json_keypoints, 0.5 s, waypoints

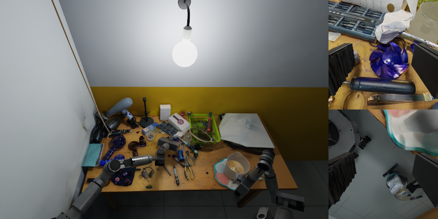R 281 -448 115, 0 1 -100, 66 -75 0, 72. L 651 -65 52, 71 -29 -64, -36 -93 2, 72. Camera -89 16 1133, 70 -1 -71, 1 -100 2
{"right": {"points": [280.3, -448.9, 234.7, 250.4, -413.4, 114.9, 311.2, -482.4, 114.6]}, "left": {"points": [566.4, -29.6, 129.1, 634.5, -107.4, 52.9, 667.8, -22.2, 50.7]}}

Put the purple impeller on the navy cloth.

{"right": {"points": [280.2, -448.6, 234.6, 250.3, -413.2, 114.7, 311.1, -482.1, 114.4]}, "left": {"points": [573.4, -39.3, 128.7, 639.5, -122.2, 56.0, 679.0, -39.2, 55.4]}}
